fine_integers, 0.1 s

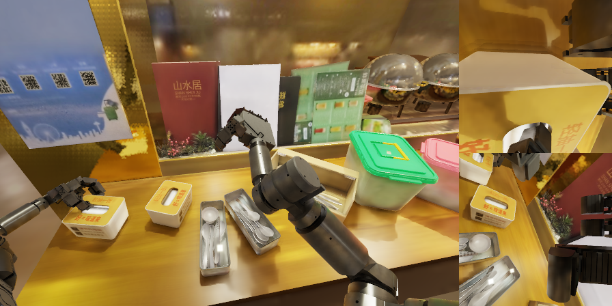R 592 6 377, 30 66 -69, -88 47 7, 70, tips -59 -53 145, -78 -132 143, -55 -153 142, -6 -90 64. L 573 534 92, -16 -69 -71, 90 19 -39, 44, tips -56 83 128, -65 137 125, -38 151 126, -11 105 32. Base. Camera 53 -1 707, 81 0 -58, 1 -100 0
59206,618,37720,-12127,20871,6043,7000,-5948,-5282,14482,-7819,-13192,14349,-5544,-15289,14192,-556,-9009,6404,57328,53392,9171,15294,21831,-10225,4368,-5609,8263,12754,-6544,13740,12520,-3773,15072,12639,-1100,10455,3229,0,0,0

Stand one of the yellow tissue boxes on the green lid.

59206,610,37713,-12116,20898,6028,7231,-5947,-5288,14479,-7771,-13109,14321,-5498,-15205,14171,-558,-9005,6387,57358,53265,12005,15256,21818,-10236,965,-5613,8236,12807,-6545,13742,12520,-3771,15070,12640,-1102,10455,3224,-1,0,0
